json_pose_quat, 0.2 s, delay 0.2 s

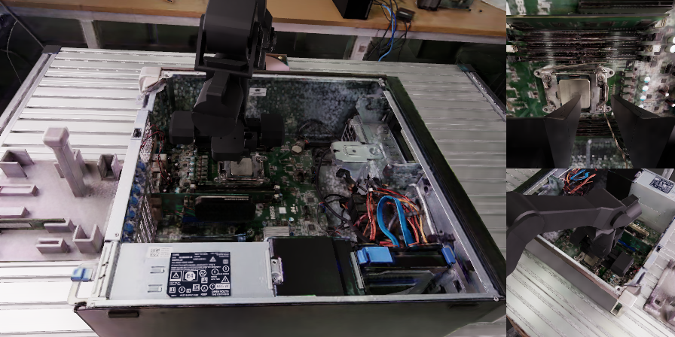R 339 -50 51, 0 1 -100, 4 -100 -1, 36. Camera 780 -41 511, -67 6 -74, 0 100 8
{"arm": {"position": [0.339, -0.050, 0.051], "rotation": [0.004, -1.000, -0.020, 0.000], "gripper": 0.036}}

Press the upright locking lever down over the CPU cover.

{"arm": {"position": [0.320, -0.047, 0.086], "rotation": [0.004, -1.000, -0.022, -0.005], "gripper": 0.072}}
